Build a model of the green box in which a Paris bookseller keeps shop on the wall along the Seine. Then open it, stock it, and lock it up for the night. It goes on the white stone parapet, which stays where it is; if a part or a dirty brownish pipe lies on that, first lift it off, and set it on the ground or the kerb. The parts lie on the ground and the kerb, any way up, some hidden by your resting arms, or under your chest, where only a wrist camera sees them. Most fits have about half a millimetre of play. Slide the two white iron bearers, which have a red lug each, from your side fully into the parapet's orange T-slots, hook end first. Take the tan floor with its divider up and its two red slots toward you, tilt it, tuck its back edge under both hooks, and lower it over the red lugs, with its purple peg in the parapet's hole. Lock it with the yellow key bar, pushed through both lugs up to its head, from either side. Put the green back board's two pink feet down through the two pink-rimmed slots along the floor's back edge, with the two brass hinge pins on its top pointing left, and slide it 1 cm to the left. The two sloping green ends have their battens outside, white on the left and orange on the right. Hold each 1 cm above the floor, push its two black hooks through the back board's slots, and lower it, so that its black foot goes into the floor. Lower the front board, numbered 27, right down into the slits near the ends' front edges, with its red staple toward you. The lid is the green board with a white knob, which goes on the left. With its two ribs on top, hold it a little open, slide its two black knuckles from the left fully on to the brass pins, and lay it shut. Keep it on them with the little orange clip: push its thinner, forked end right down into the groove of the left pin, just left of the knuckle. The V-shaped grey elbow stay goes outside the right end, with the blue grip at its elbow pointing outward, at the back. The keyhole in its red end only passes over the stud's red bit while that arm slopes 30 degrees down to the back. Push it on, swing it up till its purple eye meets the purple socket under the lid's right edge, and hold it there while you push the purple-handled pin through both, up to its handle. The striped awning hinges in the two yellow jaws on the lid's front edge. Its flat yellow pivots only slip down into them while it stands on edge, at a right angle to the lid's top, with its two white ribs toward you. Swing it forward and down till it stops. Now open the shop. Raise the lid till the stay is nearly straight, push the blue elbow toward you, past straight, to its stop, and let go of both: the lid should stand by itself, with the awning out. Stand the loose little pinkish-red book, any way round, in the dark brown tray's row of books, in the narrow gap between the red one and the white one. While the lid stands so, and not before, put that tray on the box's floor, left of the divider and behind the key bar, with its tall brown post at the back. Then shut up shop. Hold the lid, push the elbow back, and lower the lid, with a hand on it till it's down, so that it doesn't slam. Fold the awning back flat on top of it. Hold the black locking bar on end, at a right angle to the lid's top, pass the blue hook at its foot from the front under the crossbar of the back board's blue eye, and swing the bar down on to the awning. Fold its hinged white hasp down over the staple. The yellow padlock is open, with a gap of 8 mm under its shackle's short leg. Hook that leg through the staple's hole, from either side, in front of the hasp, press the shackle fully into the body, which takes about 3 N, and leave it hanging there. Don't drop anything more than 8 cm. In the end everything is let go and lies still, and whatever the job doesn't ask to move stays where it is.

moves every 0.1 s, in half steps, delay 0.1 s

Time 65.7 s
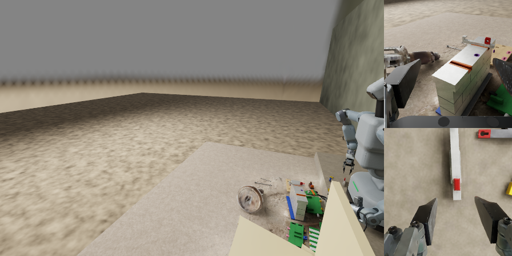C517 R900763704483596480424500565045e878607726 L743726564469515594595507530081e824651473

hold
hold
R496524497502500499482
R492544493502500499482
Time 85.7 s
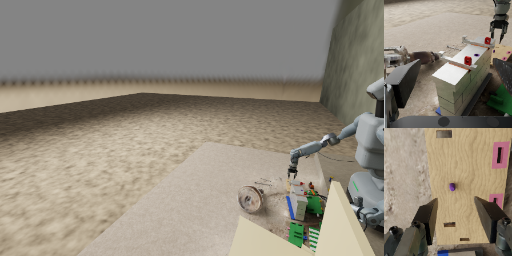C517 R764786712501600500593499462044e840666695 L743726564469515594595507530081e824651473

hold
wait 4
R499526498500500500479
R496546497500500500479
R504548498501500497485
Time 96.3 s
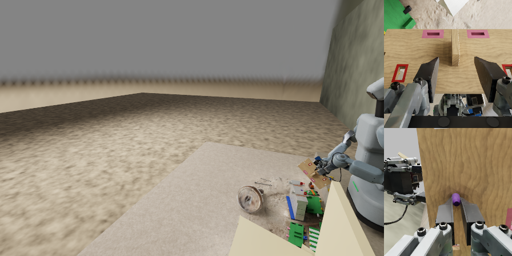C517 R776722639428497431457580541010e892659700 L768718628498573569446441560041e826680507

R503498496
R503498496
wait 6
L500518518500500500487
L501532533500502500487
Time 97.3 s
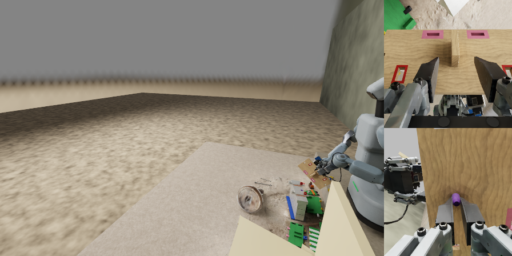C517 R776722639428497431457580541010e892659700 L768719629498573569446441560039e826681507

L503536534500502500491
L501530529
L502518517e479504503
L500514513e477502498
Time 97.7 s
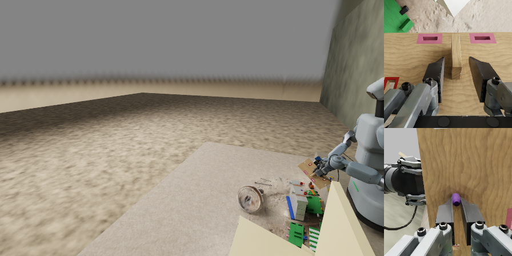C517 R776722638428497431457580541010e892659700 L768725635498572569446441560029e825683511

L499516512
L502516513
L501510511
L500508509e483502502
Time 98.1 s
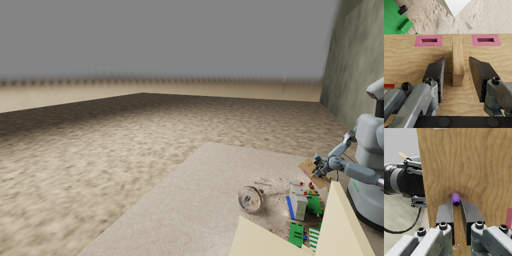C517 R776722638428497431457580541010e892659700 L768727637498572569447441561029e822683511

L501510511e480502501
L500512509
L501510511
L498506505
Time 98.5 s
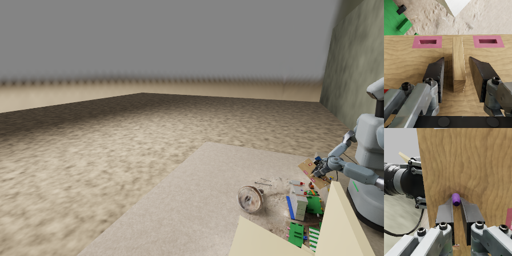C517 R776722638428497431457580541010e892659700 L768729639498572569447441561029e820683511

hold
hold
hold
L500500500500502500472
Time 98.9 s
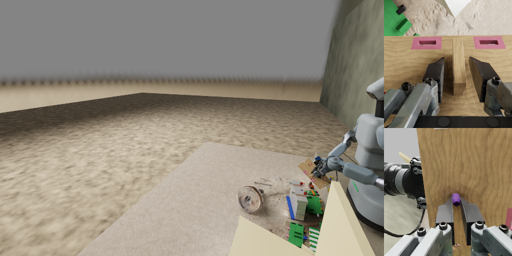C517 R776722638428497431457580541010e892659700 L768730640498572569447441561029e820683512

L500500500500502500472
L500500500500500500483
L500500500500500500491
L500500500500500500491
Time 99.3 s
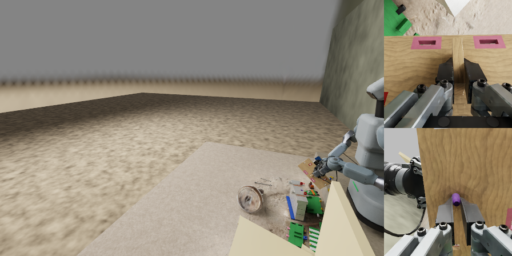C517 R776722638428497431457580541010e892659700 L768730640499572569447441561010e819683512

L500500500500500500491
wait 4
R500500500500500500514
R500500500500500500512
R500500500500500500510
R498504501
R498504501
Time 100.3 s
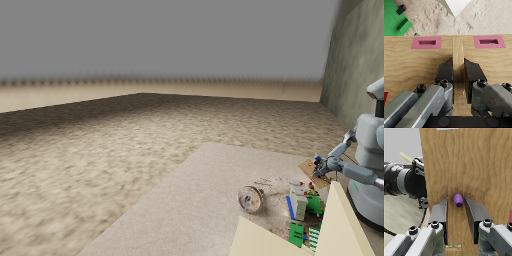C517 R776721638428496431456580541021e892659700 L768730640499573569447441561010e819683512

R499504503
R500504504
R500504504
R499504503
R499504503
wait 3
R521502521 L489496496490506512491
R542504540 L479494494480512523491
R546508553504500500500 L475486499480514528491
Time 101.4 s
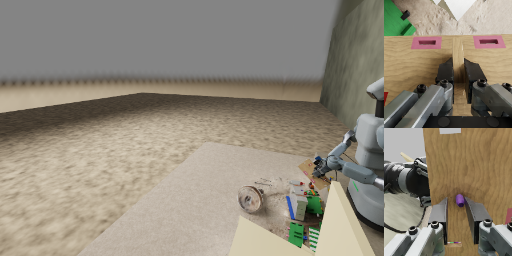C517 R779721640428496431456580540021e893658700 L767730639497576565452442566010e817684513

R538510550507500501500 L479486497480516528491
R511512555517502507500 L480486492480516528491
R492520557528502513500 L480486492480516528491
R481516562533502517500 L480488490480516528491
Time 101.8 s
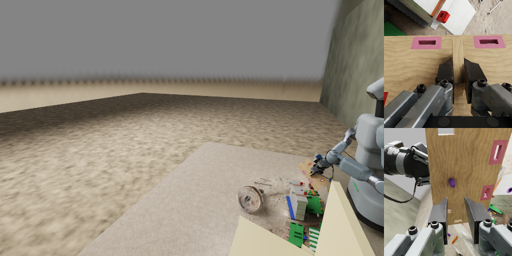C517 R784724650428500430453575548021e895654703 L761728637486584553471446579010e808684515

R481514567533502517500 L480490490480516528491
R483514566532502516500 L480494485480516528491
R485514565532504516500 L480498487480516528491e455494504
R486510562533504517500e501498502 L478504486478516528491e458494505
